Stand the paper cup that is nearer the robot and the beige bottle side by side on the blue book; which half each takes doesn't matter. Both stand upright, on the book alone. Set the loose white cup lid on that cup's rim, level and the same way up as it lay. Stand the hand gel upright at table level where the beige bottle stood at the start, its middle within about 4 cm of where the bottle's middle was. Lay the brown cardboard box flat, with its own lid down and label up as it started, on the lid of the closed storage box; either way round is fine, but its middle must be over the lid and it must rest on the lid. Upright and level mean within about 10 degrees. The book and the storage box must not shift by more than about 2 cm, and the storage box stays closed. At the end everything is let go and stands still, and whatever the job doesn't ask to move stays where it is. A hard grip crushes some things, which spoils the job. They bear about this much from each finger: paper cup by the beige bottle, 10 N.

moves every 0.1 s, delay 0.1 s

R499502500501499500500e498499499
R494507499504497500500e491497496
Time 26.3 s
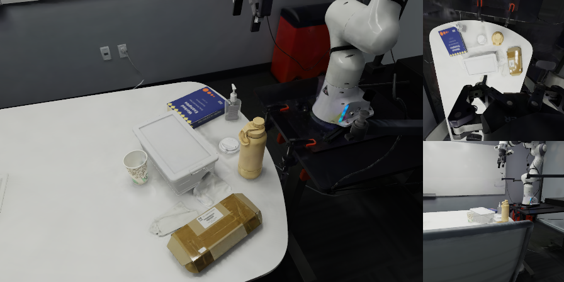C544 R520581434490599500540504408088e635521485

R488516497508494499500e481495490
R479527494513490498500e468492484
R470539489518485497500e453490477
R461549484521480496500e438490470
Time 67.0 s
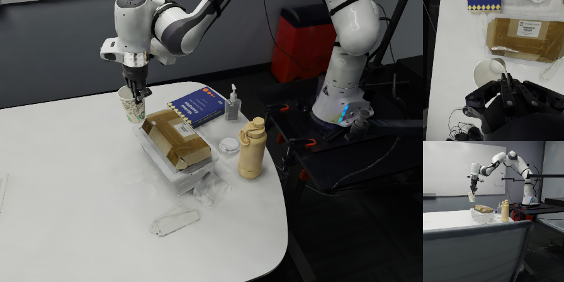C544 R442650454485597517563523426009e555545489

R547500551499503499500
R545503550498504500500
R544503549498504500500
R543502549498505500500
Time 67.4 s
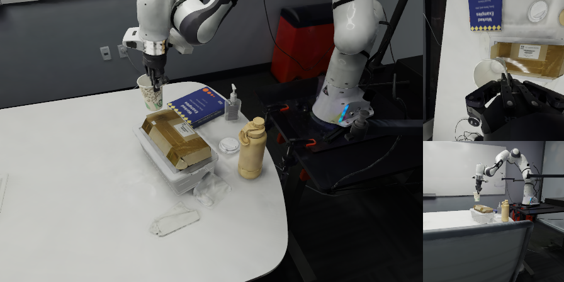C544 R455651471487598518559522422009e565536494

R542501548499506500500
R541501547499506500500
R539501547499506501500
R538501547499506501500
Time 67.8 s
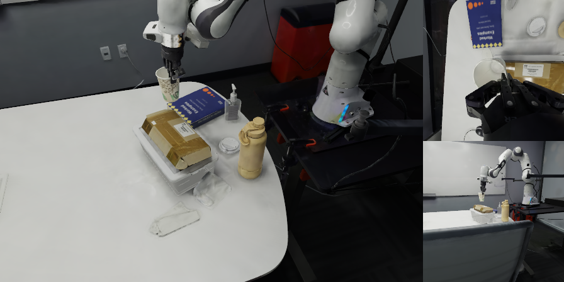C544 R467654488490598518552521417009e575530495

R537501548499506501500
R536501549499506501500
R535502549499506501500
R534502549499507501500
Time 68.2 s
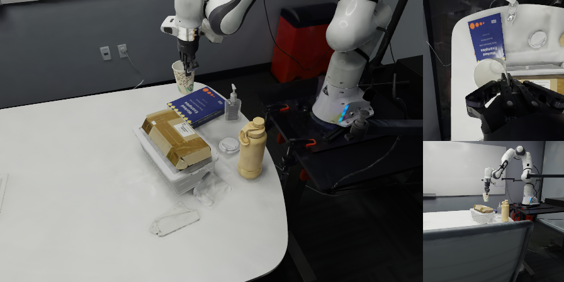C544 R480657504492598519543520412009e582526494

R533505548499506502500
R532507547499506502500
R530514546499505502500
R528519545499505501500
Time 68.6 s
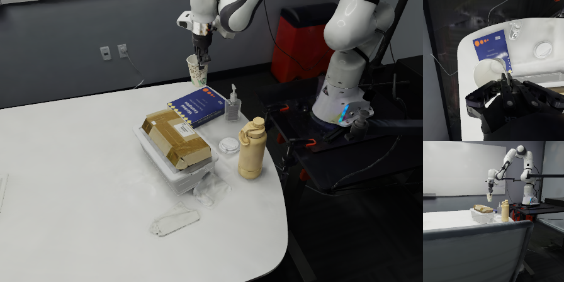C544 R492660520494598519534520408009e587524494

R524528541499504501500
R520536538499504501500
R511547528498504502500
R504557519498504502500
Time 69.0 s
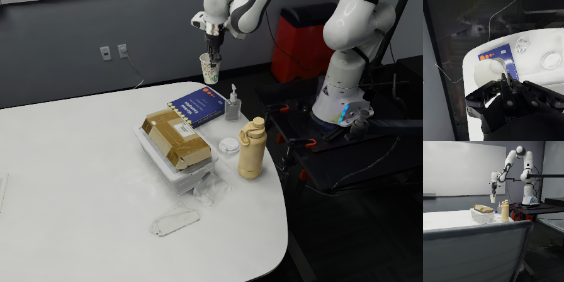C544 R504668534496598521528521406009e588525499

R495557509497503502500
R489555502497502501500
R482542499
R478531500
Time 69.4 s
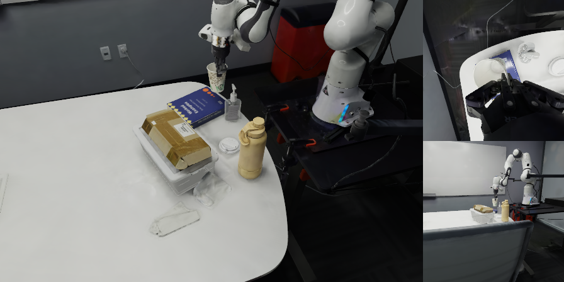C544 R510682538497598520523520405009e583530508

R477519501
R478511503
R480506503
R482504503
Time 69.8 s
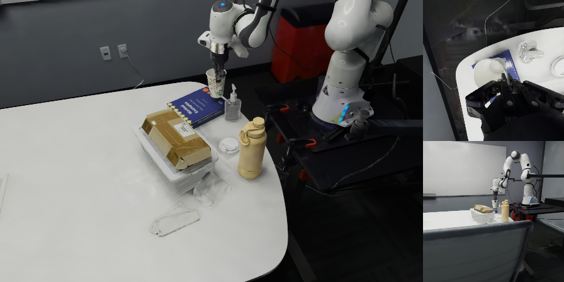C544 R509688537497598519522519404009e579534512

R483504502
R483505502
R485505502
R489505501
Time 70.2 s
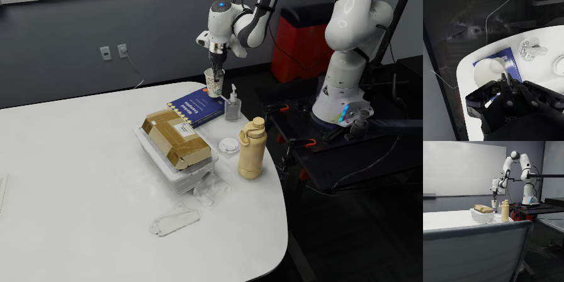C544 R506688538496598519523520405009e578534512

R494504501
R498502501
hold
R502498500
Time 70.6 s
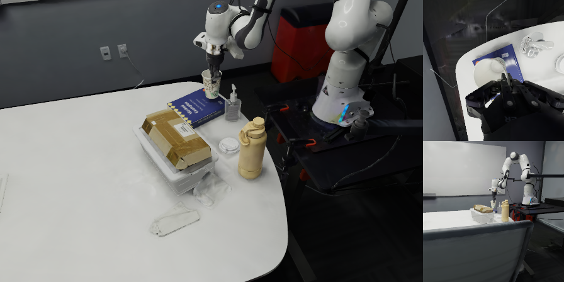C544 R504689538495598518524519405009e577536514

R502497500
R502497499
R502497499
R502497499
R502497499
R502497499
R502497499
R502497499
R502498499
R503499499
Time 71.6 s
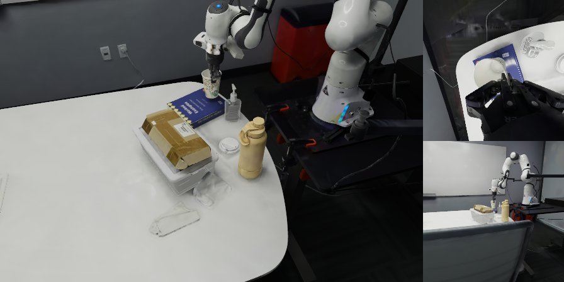C544 R503689538495598519524519405009e577536514

R503499499
R502500499
hold
hold
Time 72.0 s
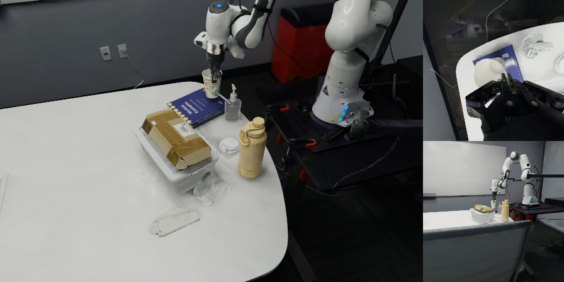C544 R504689538495598519524519405009e577536513

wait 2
R496505502
R493511503
R490516504
R487522506
R486525506
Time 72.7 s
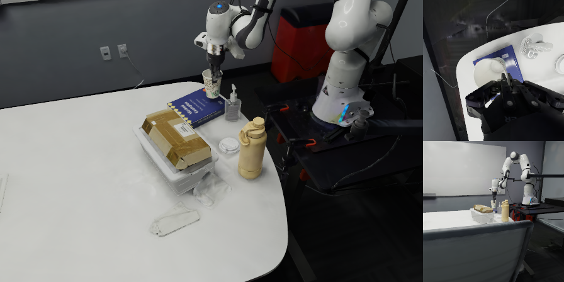C544 R504689538496598519523520405009e577536513

R487527506
R488526505
R490524504
R490519504
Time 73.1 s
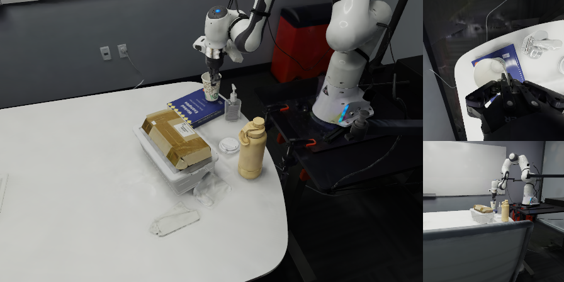C544 R503694539496598519523520405009e574539515

R491514504
R491511504
R491509504
R492509504
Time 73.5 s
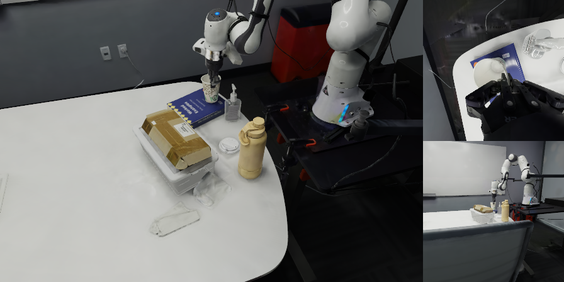C544 R503696539496598519523519405009e572541517

R492509503
R494509503
R495507502
R497504501
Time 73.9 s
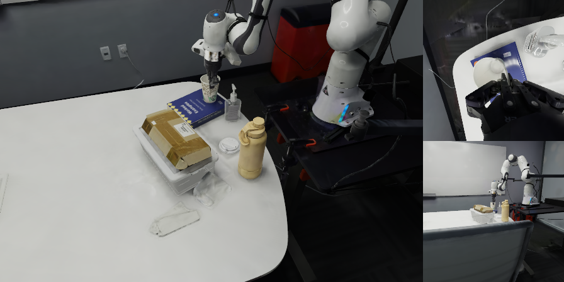C544 R501697539496598519524519405009e571542517

hold
hold
R501498500
R501498500
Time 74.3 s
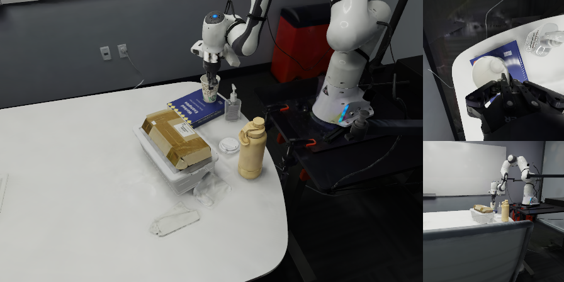C544 R500698540495598519523519405009e570544518

R502498500
R502498500
R502498500
R502498500
R502498500
R501498499
R501498499
R501498499
R502498499
R502498500
R502498500
R502499499
R501499500500500500522
R500500500500500500523
R499500501500500500520
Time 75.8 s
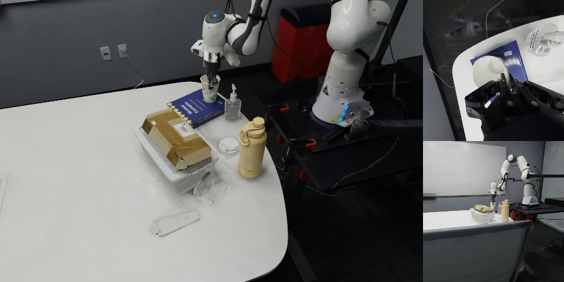C544 R500698540495598519524519405016e570543518

R499501500500500500510
R500501500
hold
hold
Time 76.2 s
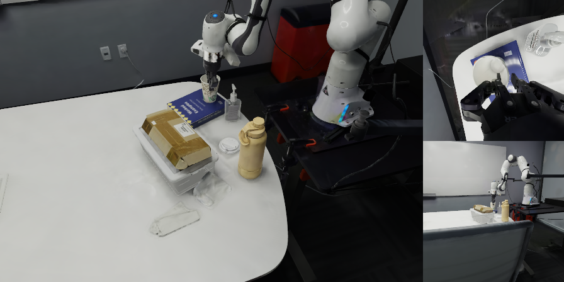C544 R500698540495598519524520405031e571543518

hold
R500494499
R500487498
R501479494
R502472490
R505469483
R509469480498500498500
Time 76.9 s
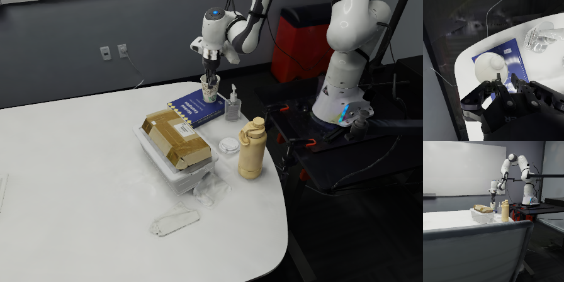C544 R499693538493598519523520405031e572540515

R513479471497499497505
R516488464497499496505
R517502456496499496518
R517513452496499496514
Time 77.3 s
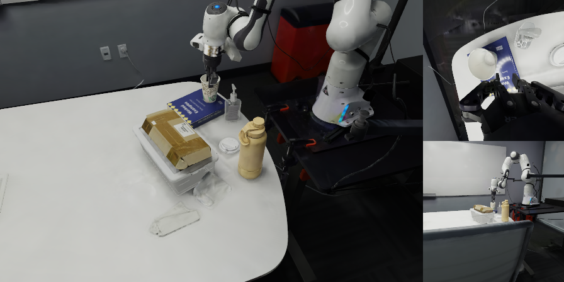C544 R500687529493598517523518404037e576535511

R517525443495500496531
R517532436493500497522
R518539432492500497538
R520544433491500497531
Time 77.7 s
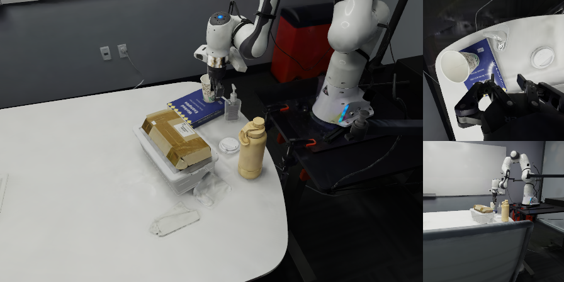C544 R506693512496599513525513404063e573536508

R523546436491501498521
R524546439492501498512
R523542446493501498500
R521538452494501498500
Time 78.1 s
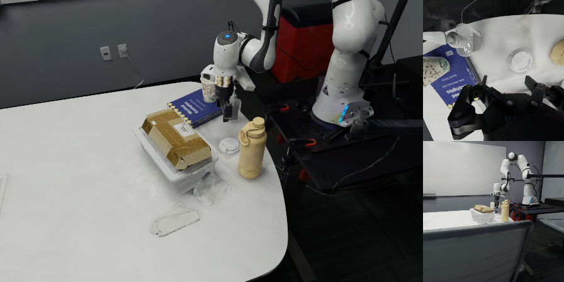C544 R513704493498600506525506403088e565541505

R515533462495500499500
R511530470497500499500
R503526480
R498524487
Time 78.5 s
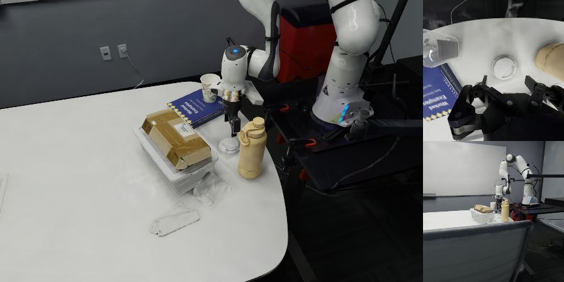C544 R521712481500600502525502403088e557546501

R494519493
R493515497
R492512499
R492510499
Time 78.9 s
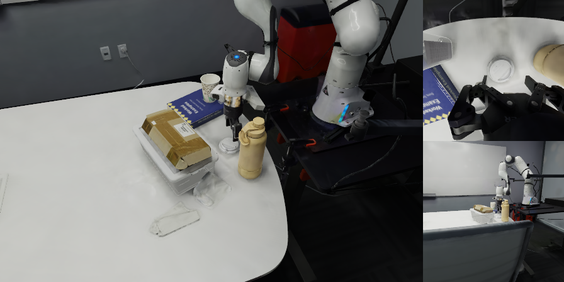C544 R522715478500600502525502403088e554548499

R492509498
R493508498
R494508498
R496506498
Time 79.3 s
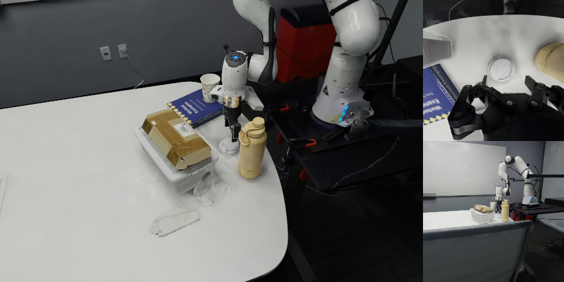C544 R520716479500600501525501403088e553550499

R498504498
hold
hold
R500498500
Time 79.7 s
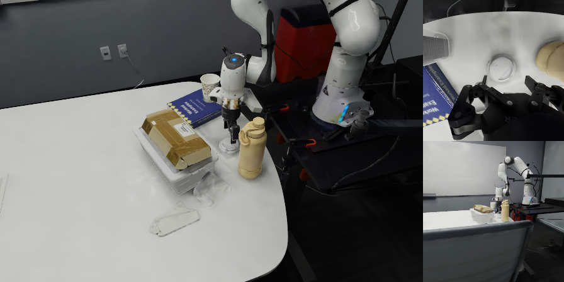C544 R520718478500600501525501403088e552552500

R500497500
R500497500
R500497500
R500497500
R500497500
R500497501
R501498501
R501498501
R501498501
R501498501
R502499501
R502499501
R503499501
R503500501
R502500501
hold
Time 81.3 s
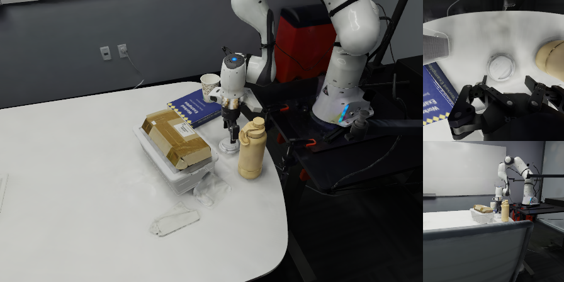C544 R519717478500600501525501403088e552551500

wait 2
R501505502
R502510503
R503519504
R503527504
R500533502
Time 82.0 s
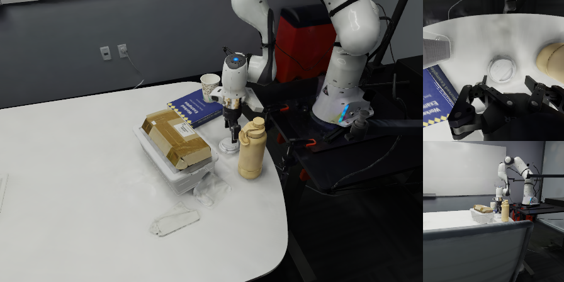C544 R521718479500600502525502403088e552552500

R497537498
R495535496
R494533495
R494528496
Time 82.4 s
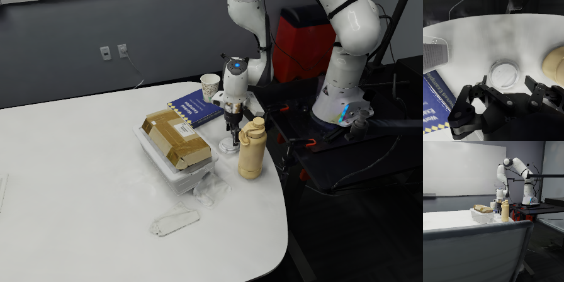C544 R522723480500600503524503403088e549556500

R494525496
R494520496
R495516497
R495513497
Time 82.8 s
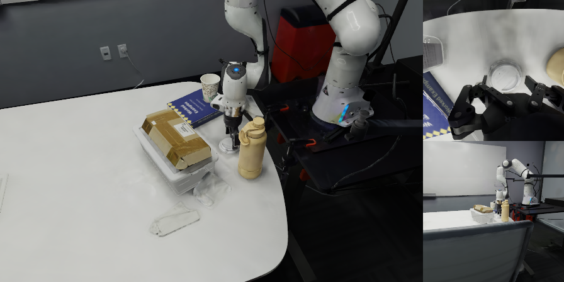C544 R522728480500600502524502403088e546561501

R496511497
R496511496498500500460
R497511496498500500460
R497510496498500500460
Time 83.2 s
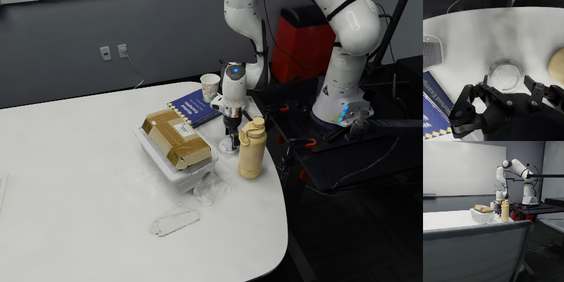C544 R521728480500600502524502403080e546562501

R498508496498499500460
R499505498499499500460
R499505498499499500460
R499505498499500500460
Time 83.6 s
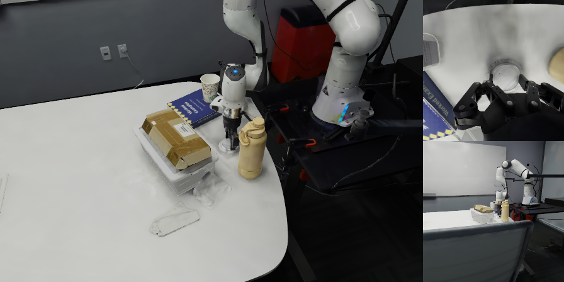C544 R521730480499600501525501403064e545563502

R499505498499500500460
R500505498
R500505498
R500496499
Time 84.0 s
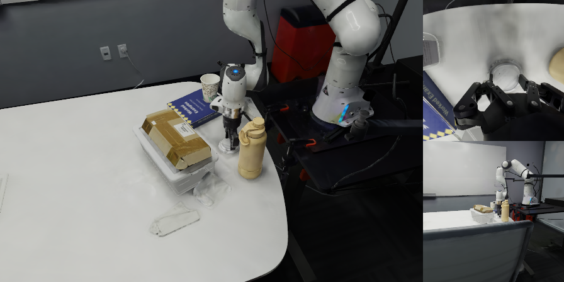C544 R521730480499600501525501403064e545563502

R500486500
R500472501499496499490
R500458502500492499490
R501444506501485500490
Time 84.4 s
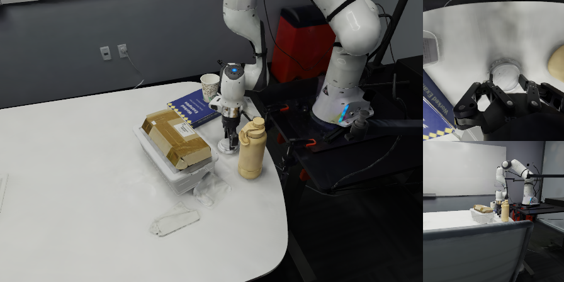C544 R519728479499600499525499403064e546561501

R504433511502480500490
R505428516502475500490
R508428523503471499490
R510432531504468498490
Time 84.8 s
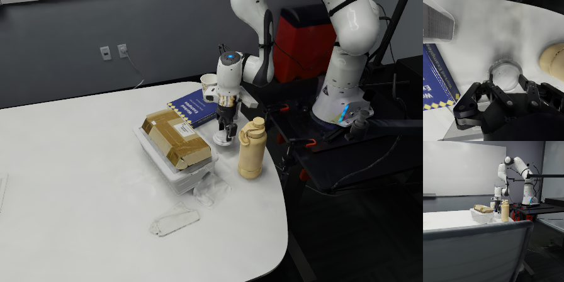C544 R514714480497600497543499410064e554550503

R512436535504465498490
R511442538504463497490
R510446539504461497490
R508450543504459496490
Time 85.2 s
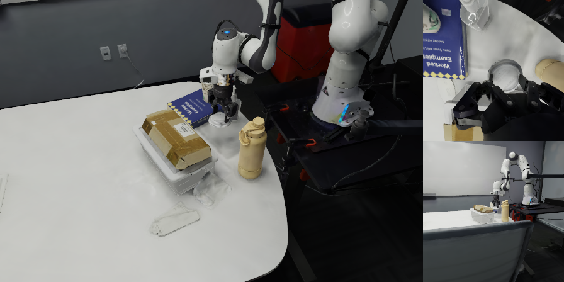C544 R510697488496600497570501429064e570538509

R507453545504457496490
R505458552504455496490
R503462557504454496490
R501472562503457496490
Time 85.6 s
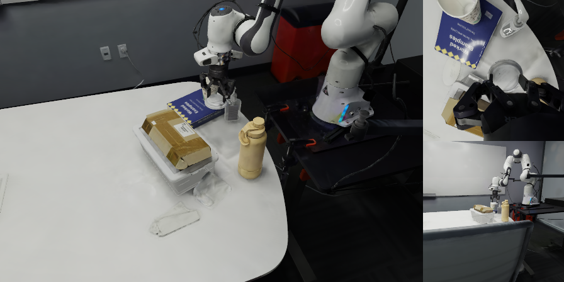C544 R505684501496600498593503464064e582532512

R499480564502459496490
R501492557501467495490
R502502547499473495490
R504508531498481495490
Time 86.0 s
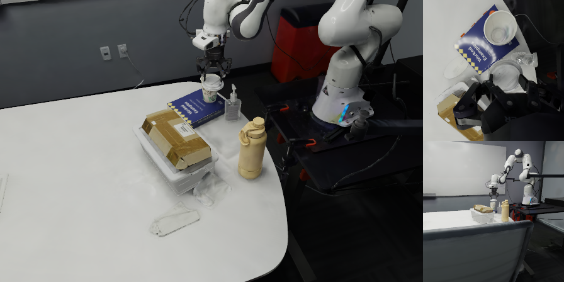C544 R502677521496600502600504500064e589532516

R505510521497486496490
R507509511498491496490
R509507505498494496490
R510504501499495496490
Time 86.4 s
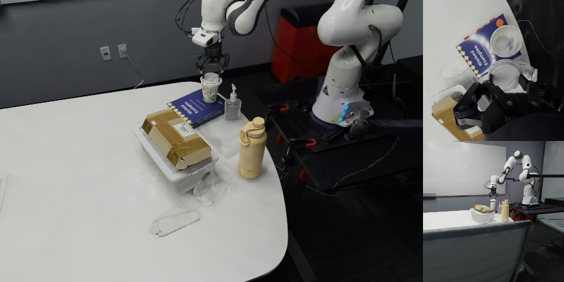C544 R501679528496600500599504511064e590535521

R511503500500496496490
R511502500500496496490
R511502500500496496490
R510501500500497497490
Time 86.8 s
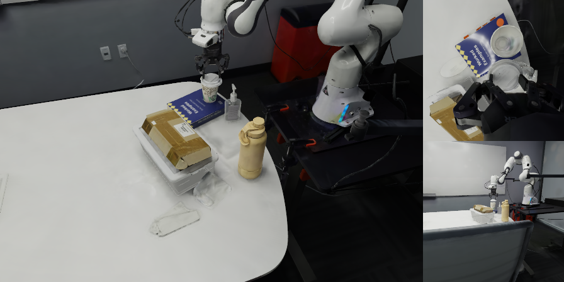C544 R501679528497600500599503513064e590535522

R507500500
R504499500
R503499499
R502499498
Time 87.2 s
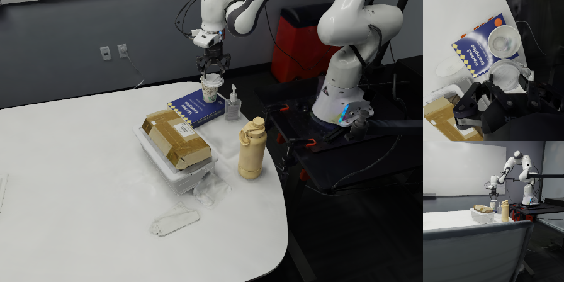C544 R503680528500600500599500515064e590535522

R501499498
R502500498
R502500498
R502500498
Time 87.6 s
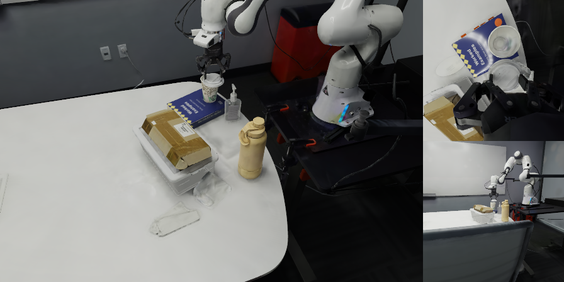C544 R503680528500600500599500515064e590535523

hold
hold
hold
hold
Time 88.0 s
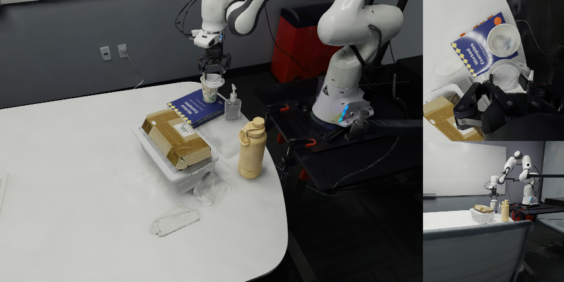C544 R504680528500600499599500515064e590535523

hold
R499500507
R498501513
R495503526
R493505536
R490507544
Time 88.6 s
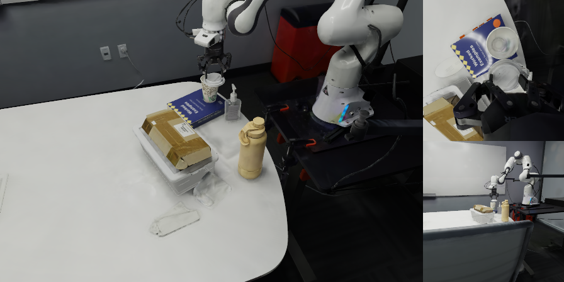C544 R504680531500600500599500514064e591536523

R488509545
R488513540
R488516535
R489521526
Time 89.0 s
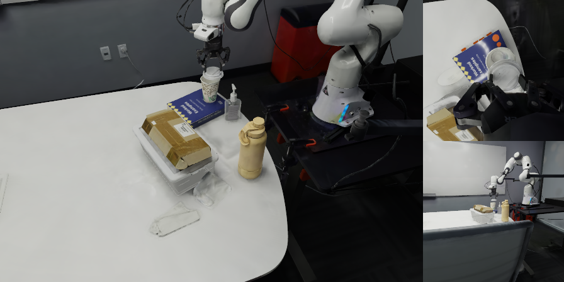C544 R503679541499600501599501514064e591537526

R491524519
R492525511
R492525507
R492522504
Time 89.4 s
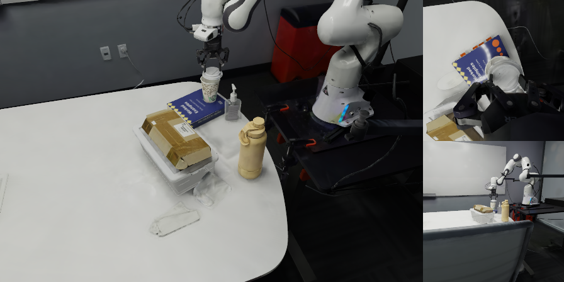C544 R502684547499600499599501514064e591542531

R491520504
R491516505
R492513505
R492510505
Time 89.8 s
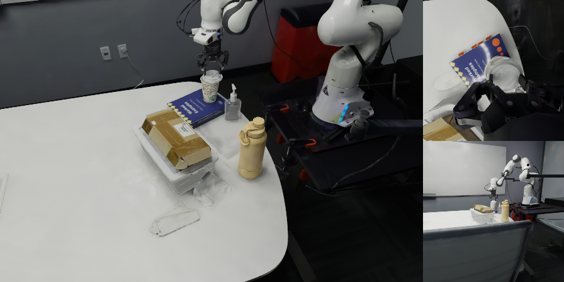C544 R502687547500600498599501515064e589544533

R492509505
R492508505
R493508505
R493508504
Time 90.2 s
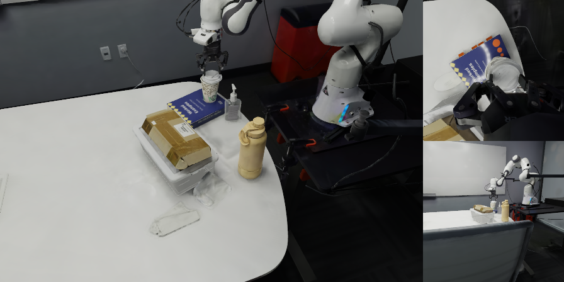C544 R502688547500600499599500515064e589545533

R495506502
R497504501
hold
R502501501
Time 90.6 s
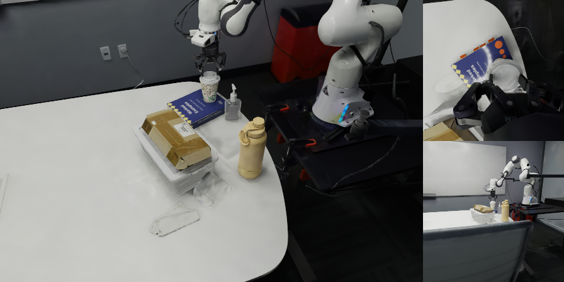C544 R500689548499600499599501515064e587547534

R503501500
R503501500
R503501500
R503501500
R503501500500500499524
R503501500500500499524
R503500500500500499524
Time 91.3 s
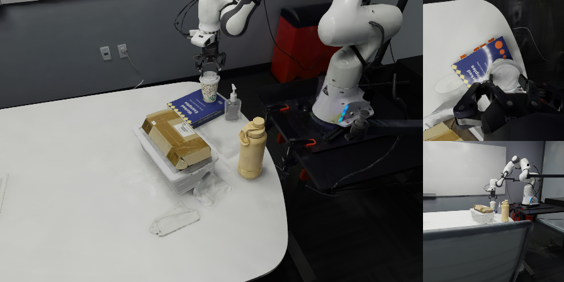C544 R500689548499600500599501515068e587547534

R502499499500500500517
R500497498500500500508
R499496499
R499496499
